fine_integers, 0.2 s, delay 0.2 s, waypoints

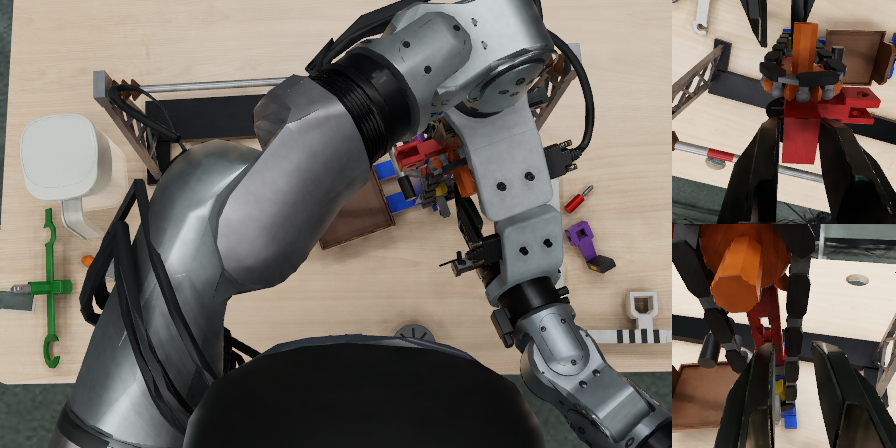R 268 -103 150, 90 34 -28, 33 -94 -8, 19. L 298 -74 232, 1 -1 -100, -35 94 -1, 20. Camera 109 20 821, 18 0 -98, 2 -100 0
26849,-10325,14968,-22965,-3217,-17023,1869,29838,-7397,23219,-5593,30871,-98,2010

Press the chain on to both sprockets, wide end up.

24821,-10976,15874,-22915,-3455,-17220,1903,29604,-7439,22972,-5432,30972,-90,0
